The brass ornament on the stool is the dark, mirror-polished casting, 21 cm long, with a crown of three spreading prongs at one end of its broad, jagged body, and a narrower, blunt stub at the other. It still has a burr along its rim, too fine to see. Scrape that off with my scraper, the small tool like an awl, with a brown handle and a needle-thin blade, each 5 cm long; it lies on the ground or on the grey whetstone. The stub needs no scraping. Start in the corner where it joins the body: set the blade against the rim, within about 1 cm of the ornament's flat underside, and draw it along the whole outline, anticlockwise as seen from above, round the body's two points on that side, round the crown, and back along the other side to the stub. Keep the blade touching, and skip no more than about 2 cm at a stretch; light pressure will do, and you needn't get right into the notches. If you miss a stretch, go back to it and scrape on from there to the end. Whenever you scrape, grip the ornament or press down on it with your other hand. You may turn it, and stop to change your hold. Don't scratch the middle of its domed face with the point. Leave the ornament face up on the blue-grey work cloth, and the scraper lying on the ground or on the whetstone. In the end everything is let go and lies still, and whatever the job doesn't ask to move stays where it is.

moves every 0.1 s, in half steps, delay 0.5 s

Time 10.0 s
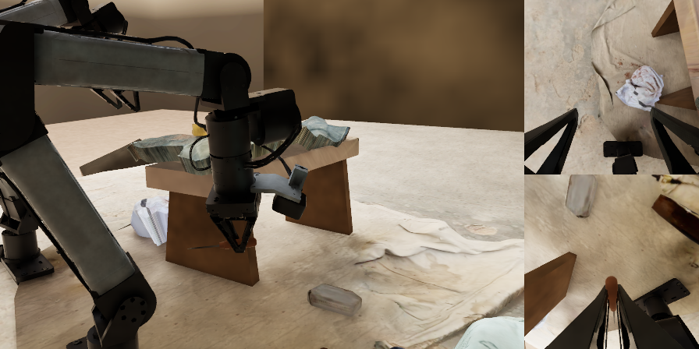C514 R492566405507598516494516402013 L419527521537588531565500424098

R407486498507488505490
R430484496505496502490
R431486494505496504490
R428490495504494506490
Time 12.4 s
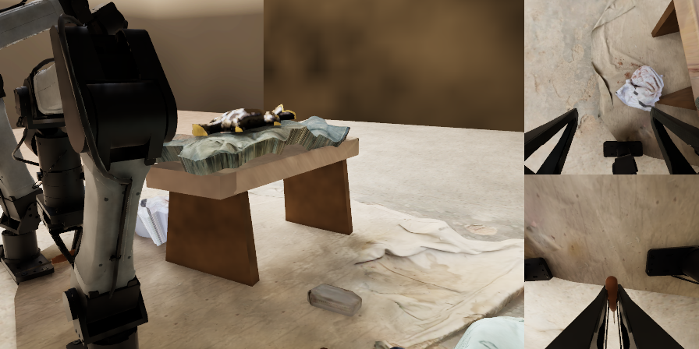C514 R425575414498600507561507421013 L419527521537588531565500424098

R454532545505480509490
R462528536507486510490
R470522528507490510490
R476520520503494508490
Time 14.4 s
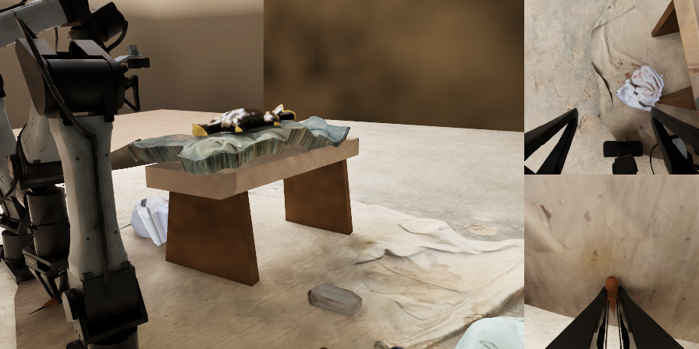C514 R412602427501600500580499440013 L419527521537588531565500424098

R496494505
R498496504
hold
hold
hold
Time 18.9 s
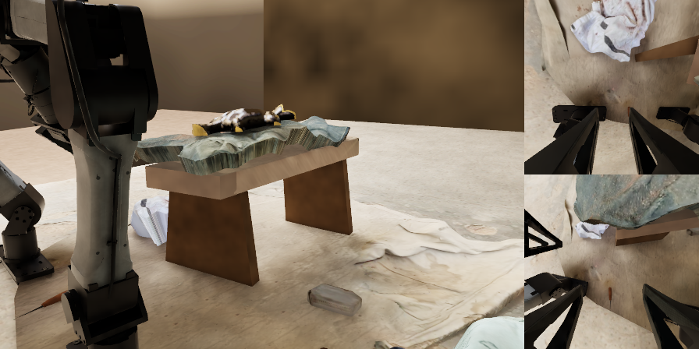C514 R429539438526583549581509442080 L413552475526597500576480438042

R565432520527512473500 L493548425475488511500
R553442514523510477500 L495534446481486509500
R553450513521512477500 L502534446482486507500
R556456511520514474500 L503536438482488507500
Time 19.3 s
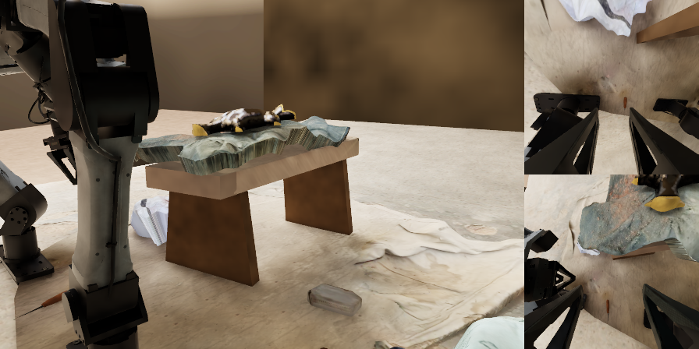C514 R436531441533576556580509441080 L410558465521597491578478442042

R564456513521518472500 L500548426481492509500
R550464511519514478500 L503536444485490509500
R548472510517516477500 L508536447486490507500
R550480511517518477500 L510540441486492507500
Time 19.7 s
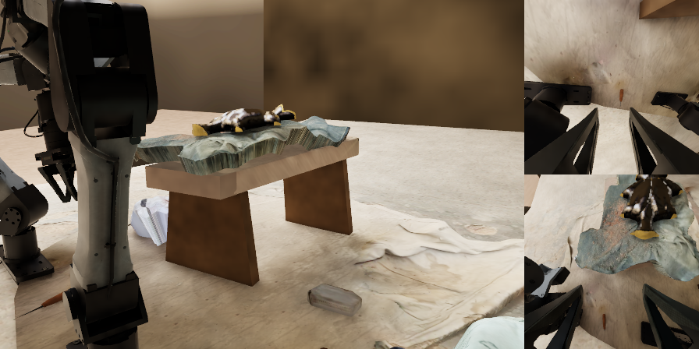C514 R442525443543567560578506438080 L409565455517597482580476445042

R552486512516520474500 L506546437486498507500
R547490512513518475500 L507542440488498508500
R539490511514516478500 L512532448489496504500
R535490511512514481500 L511526455489496504500
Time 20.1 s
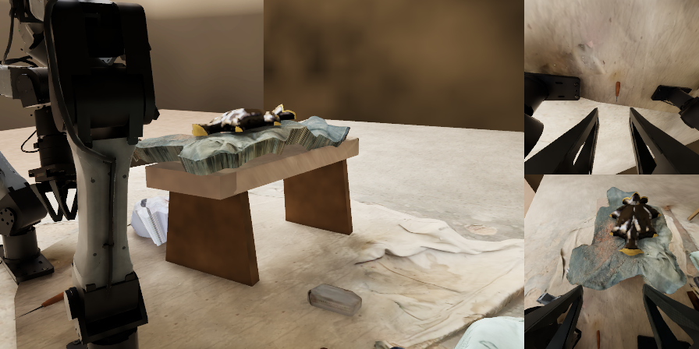C514 R449521444553560560574501433080 L409571445513596475581475447042

R529492508512512483500 L507522464492498503500
R523492508510510487500 L504514476495498502500
R519494506510508487500 L500512480
R517494505509508489500 L498514484496498505500
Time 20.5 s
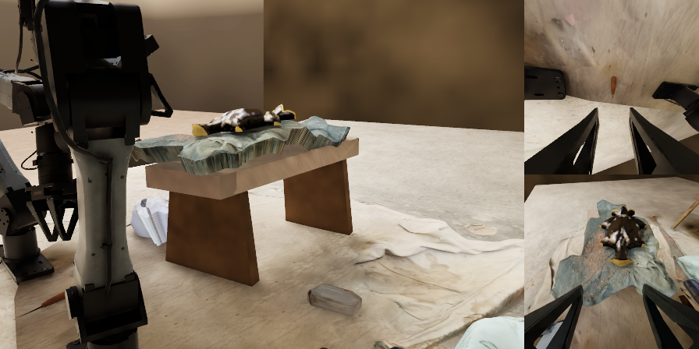C514 R455521445563553557569497427080 L409577438509595470581475447042

R517496505509508489500 L496518485498500505500
R517494505509508489500 L496518485499500506500
R518496508509508489500 L496516485
R519496506509508489500 L496514485498500505500
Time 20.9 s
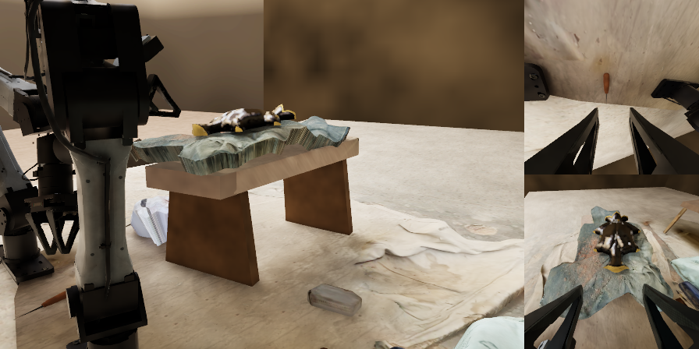C514 R459521446568549554565494424080 L411581432508594467582475448042

R515496506508506491500 L495512491
R511494505508504491500 L493510495
R507492503508504492500 L492508499
R507492503508504492500 L491508500
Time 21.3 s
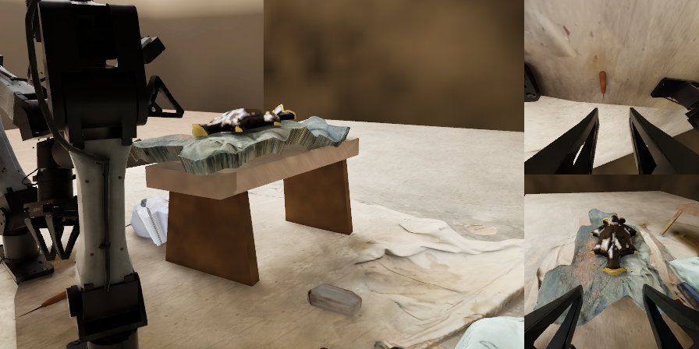C514 R460521446571546553562493422080 L411583429508593465581474448042

R508492501508504492500 L490508502502500505500
R508492501506502492500 L490508502502500505500
R505494502505502493500 L490508502
R504494502 L493504501
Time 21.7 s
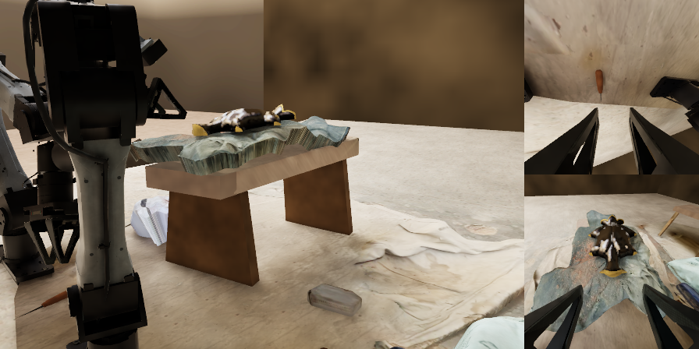C514 R461522447573544552561493421080 L412583427508593464581473449042

R504494500 L495502502
R503496499
hold
hold
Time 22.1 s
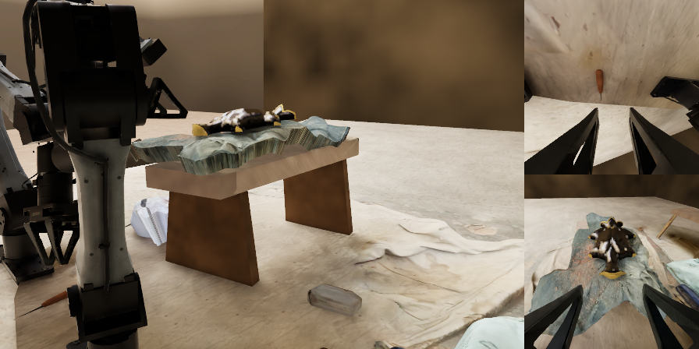C514 R462522447574542552560492421080 L412584427507593464582474449042

hold
hold
hold
hold
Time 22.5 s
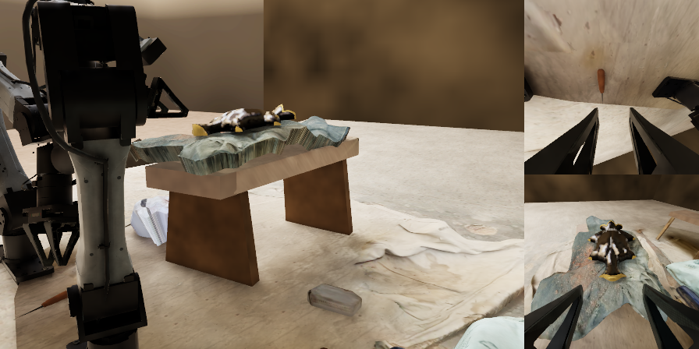C514 R462521447575540552560493420080 L411584427506593464582475449042

hold
R505508504 L501510503503502503500
R512516507 L500522504506504507500
R520524515 L499532506511506516500
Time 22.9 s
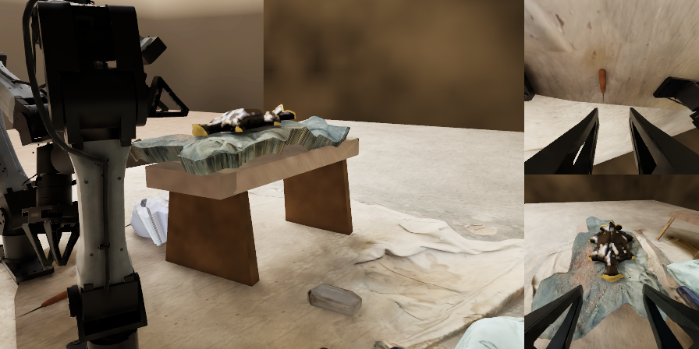C514 R463521447575540553560493420080 L411584427506593465582475449042

R521526522 L499534506514508519500
R519526530 L502538505516508522500
R517526536500494504500 L507534505516508522500
R514522537501494507500 L512530499511508514500
R508518536501492507500 L513526499506506507500
R503514532504492506500 L512522499504504502500
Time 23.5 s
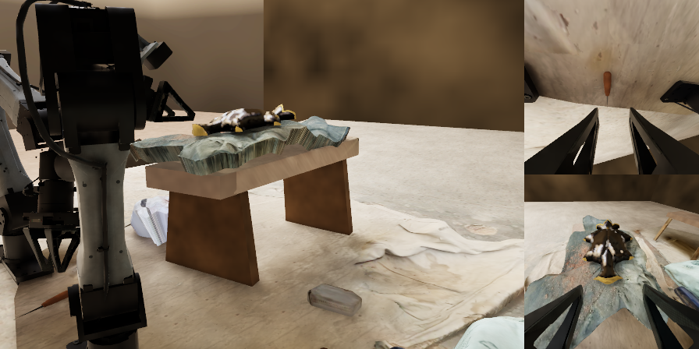C514 R465522447577539551558491419080 L410587427501595468583481447042

R501510529504492506500 L513520499
R500508524504492506500 L511520500
R499506523504494506500 L508520501
R497508521504494506500 L505518504
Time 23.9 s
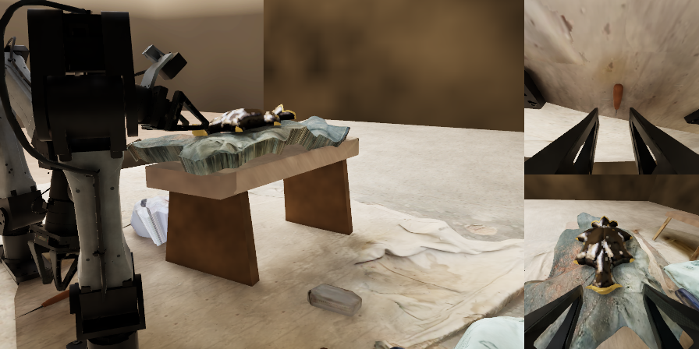C514 R471527449578539549556490418080 L408595429486596478582499443042

R498508519504494506500 L505520504
R500508520504494506500 L505520502
R497506516504494506500 L505518504
R494502515504494506500 L505512504
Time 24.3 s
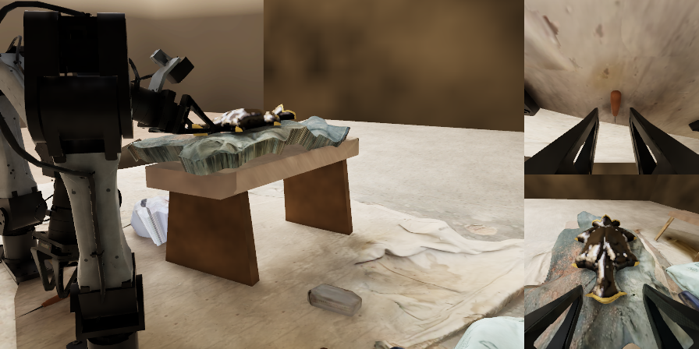C514 R474528452578540549557489419080 L409598428484596479581501442042

R490502513504494506500 L505506504
R491502511504494506500 L505504504
R491504511504496506500 L504504506
R491504511504496506500 L502504505
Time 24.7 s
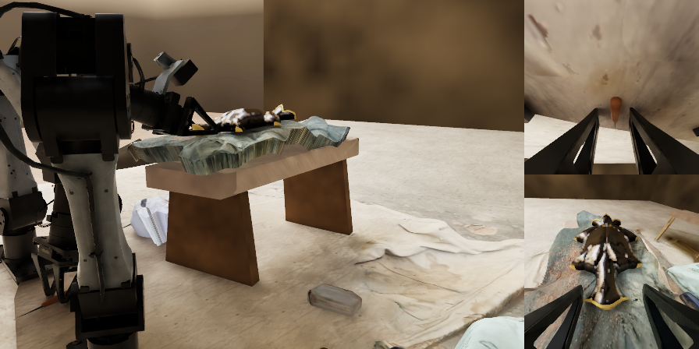C514 R475529453578540549557489419080 L409601428484596479581501442042

R493504510504496506500 L502504505
R495502507502496505500
R496502505
hold
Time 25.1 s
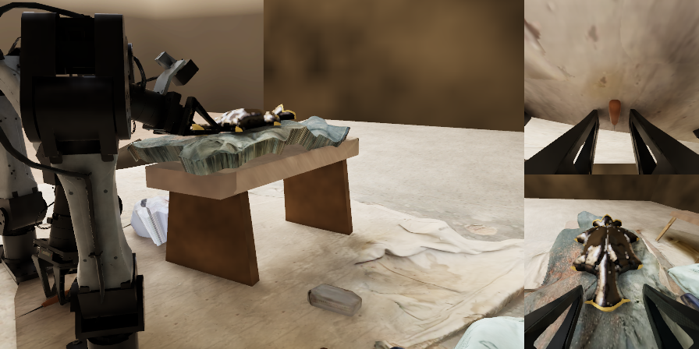C514 R475529454577539550558489419080 L410601428484596478581500442042

hold
hold
hold
R503498499500502500460 L500500500500500500460
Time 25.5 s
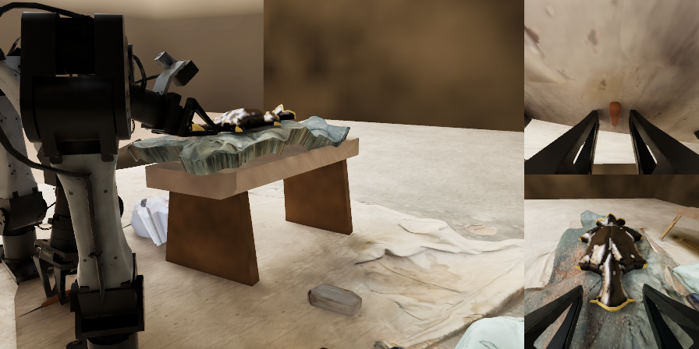C514 R474530455575541552559492420080 L410602428484596479581500441042

R503498499500502500460 L500500500500500500460
R501498498501502498460 L497500501500500500481
R500498500500500500460 L497500501500500500487
R500498500500500500460 L497500501500500500487
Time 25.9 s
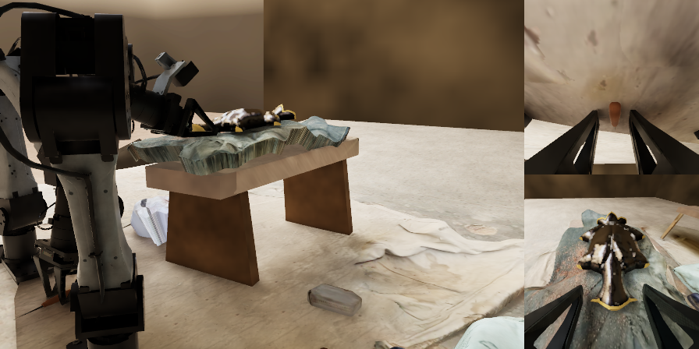C514 R474530455575541552560493420080 L410602428484596479581500441042

R500498500500500500460 L497500501500500500487
hold
hold
hold
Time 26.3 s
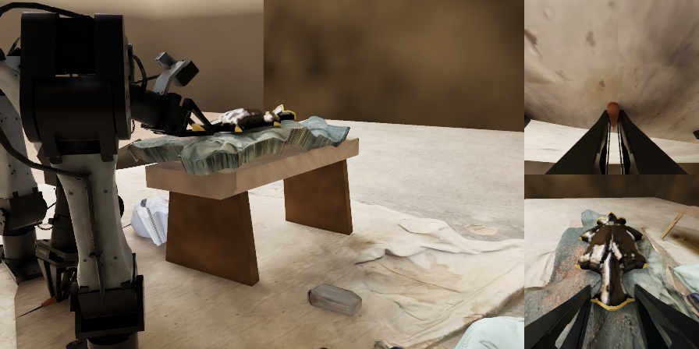C514 R474530455575541552560492420057 L410602428485596478581500441013

hold
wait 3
R500494500 L500482500
R500488500 L501464498
R501484498500496500490 L503434497502502496490
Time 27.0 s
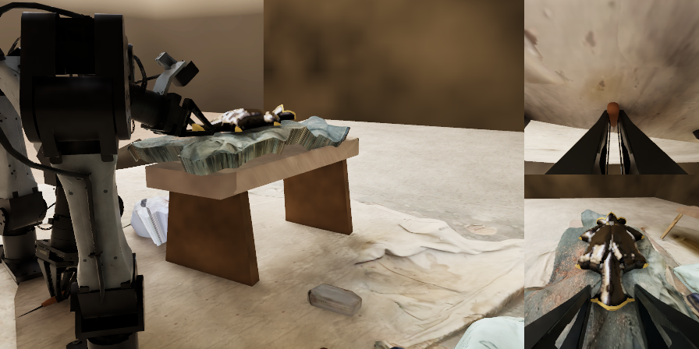C514 R474530455575541552560492420057 L410602428485596478581499441013

R503482497501492498490 L512408488501504487490
R503484497501494498490 L517420486499504487490
R504484495503488499490 L509420489501506483490
R507484494503482497490 L502420495504506482490
R508486492503478497490 L503408493504508476490
R510486493503472497490 L512396492503510469490
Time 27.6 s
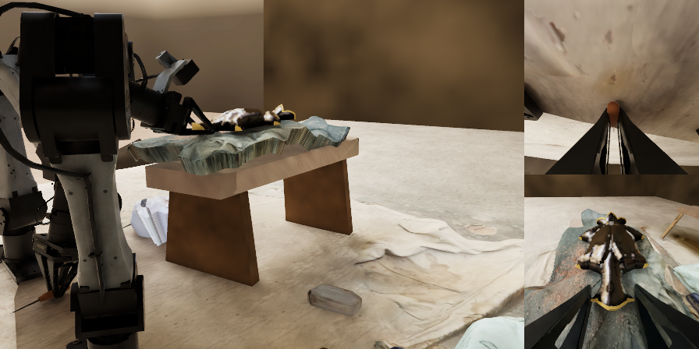C514 R474530455574542552560492421057 L408600430483596480581502441013

R511486496502468496490 L514396497504510467490
R509486500502466496490 L513408501505508469490
R510488502502462496490 L515406505504510467490
R508488506502458496490 L521402507504512465490
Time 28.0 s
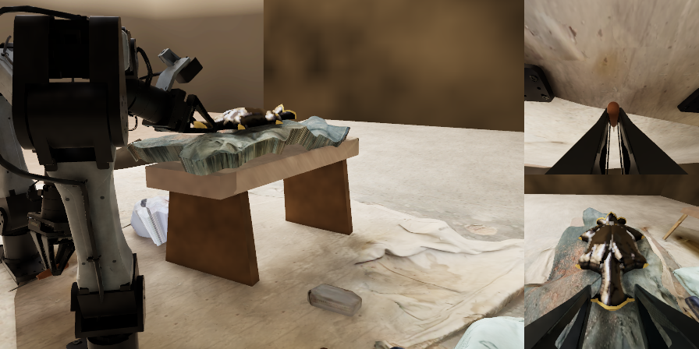C514 R475529453571544555564491424057 L410587428491598481578495438013

R505490509502456496490 L524404506503512464490
R501490512502454496490 L528400510503514464490
R500492515502450495490 L530400515503514462490
R497492516502448495490 L532400516505516463490
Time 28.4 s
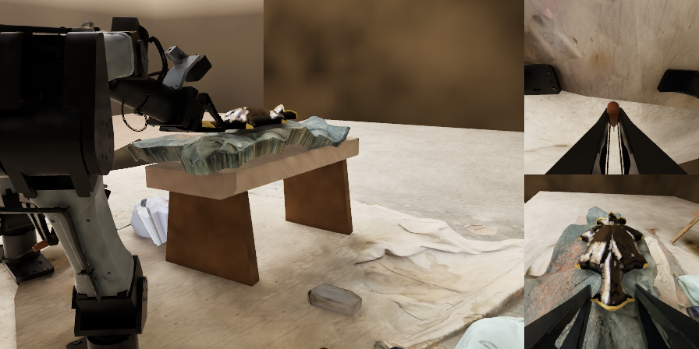C514 R478528450565545561572491431057 L410575428504598483573485433013

R492494518502446495490 L536398518503518462490
R489494521502446496490 L539398521503518462490
R486494522502444496490 L542398525504518460490
R481496524502446496490 L545396531505518459490
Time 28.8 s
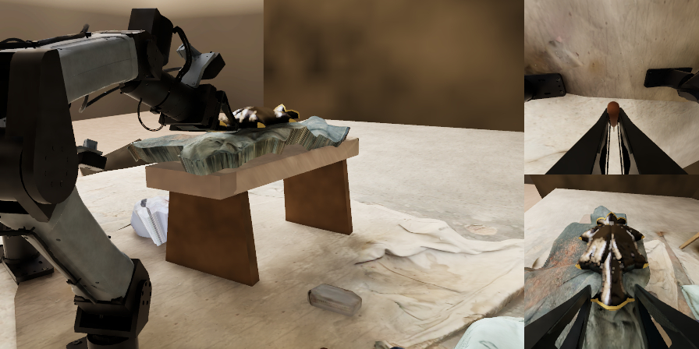C514 R483527447556547569580491441057 L412562429517597485567477429013

R477496527502446496490 L546396533505518459490
R475494526503448497490 L548396534505518459490
R469496526503450497490 L548398534506518457490
R465498526503454497490 L548398534508518456490
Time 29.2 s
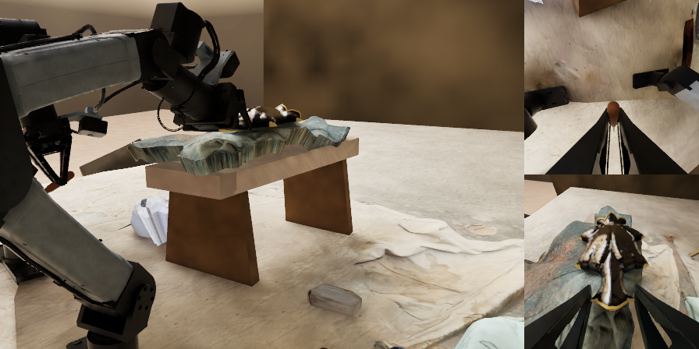C514 R489527445545548576588490454057 L416548433532594485556469423013

R463504525503456499490 L548398534508518456490
R461508524503462499490 L551396538509518454490
R460508522502466501490 L553396538509518454490
R458510521502468501490 L554398532507520453490
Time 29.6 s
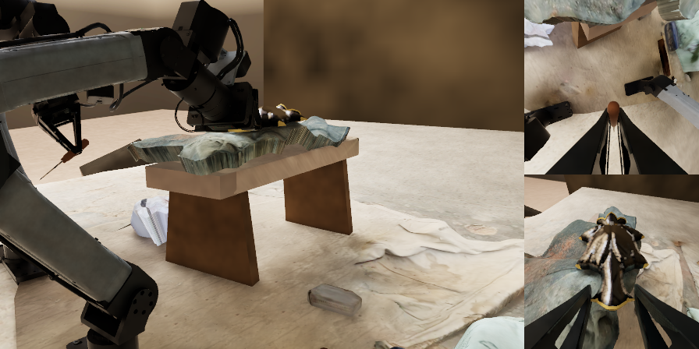C514 R492527444538548579592490462057 L421537438543589485547464419013

R461510520502470501490 L558396528508522451490
R463510519502472501490 L562394527510522448490
R466508518502476501490 L559398524510522448490
R469508517502476501490 L565398526513524445490
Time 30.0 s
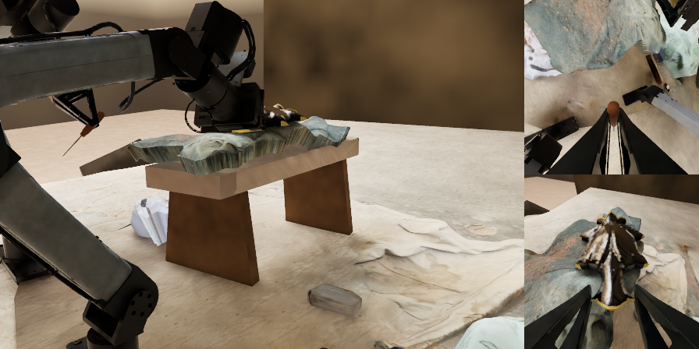C514 R494527445532548582595489469057 L427526445555582488537462415013

R469508517502478501490 L570396530516524444490
R469508517502478501490 L563400525515522445490
R469508515504478502490 L569404528520524443490
R474506515504482502490 L575410533525526443490
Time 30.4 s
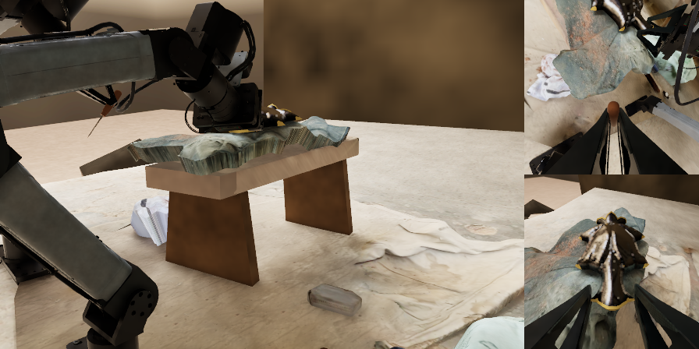C514 R493527446529548583596489473057 L434517455567574491529464411013

R480502511504486502490 L568422530522522449490
R489500506502492501490 L571432533525524448490
R497498503 L574436537529524445490
R504498502 L564436534527522448490
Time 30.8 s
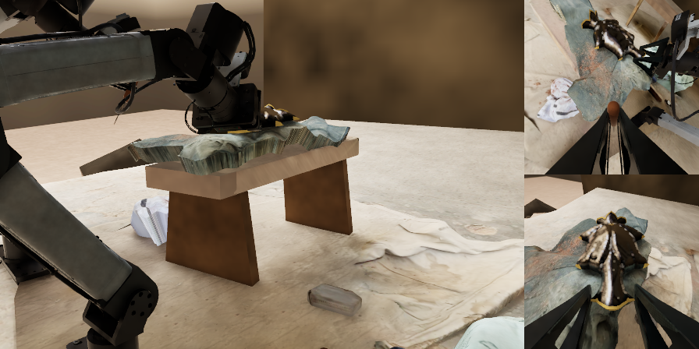C514 R492528446526548584596489476057 L441511463577564493520467408013

R504496500 L563434532530522446490
R504496500 L559428530531524444490
R505496498 L555436529529520449490
R504496500 L548432525528518451490
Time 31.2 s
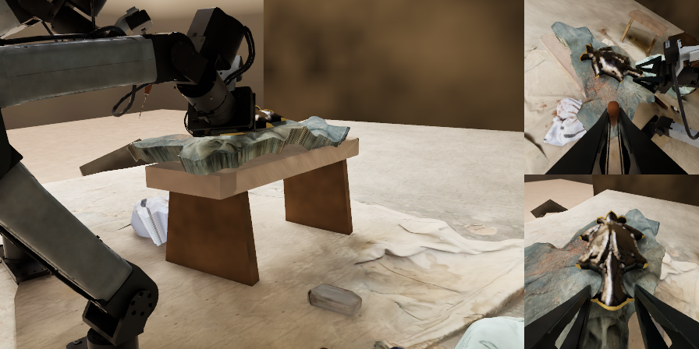C514 R488529448519547586598490484057 L449509471584554494511472405013

R504496500 L545430517527518453490
R504496500 L538434517526516457490
R504496500 L535438515523514462490
R504496500 L527436508519512467490
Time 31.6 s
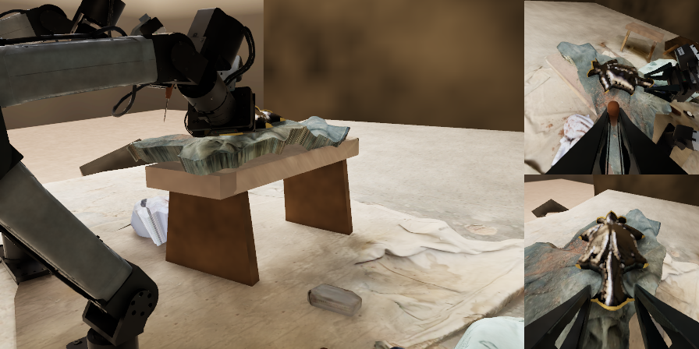C514 R488529448519547586598490484057 L456511479589544494504480402013

R504496500 L524438506518512469490
R504496500 L520442504518510469490
R504496500 L520448509517510470490
R504496500 L522450510517510470490
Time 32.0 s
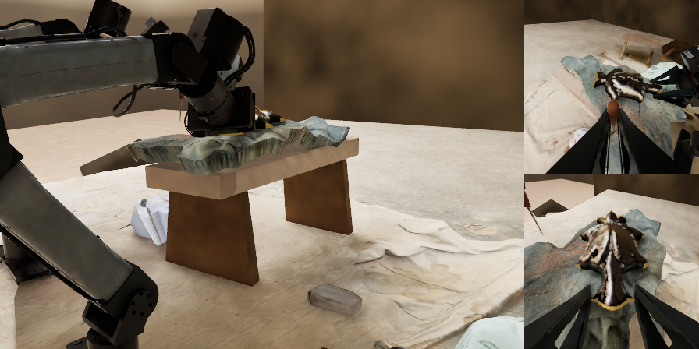C514 R488529448519547586598490484057 L461511483593536493498487401013

R504496500 L522446510517510470490
R504496500 L518446504516508474490
R504496500 L513444499515508476490
R504496500 L511444496512508477490
